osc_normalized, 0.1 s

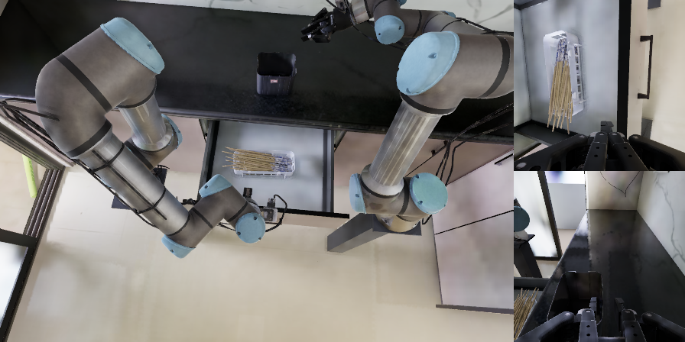R 554 -84 214, -4 82 -57, 100 5 0, 26. L -17 75 12, 46 12 -88, -89 2 -46, 0. Camera -304 28 1054, 36 1 -93, 9 -100 2

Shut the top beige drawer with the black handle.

[0.000, 0.000, 0.000, 0.000, 0.000, 0.000, 0.42, -0.036, 0.006, -0.003, -0.019, -0.010, -0.006, 1.00]
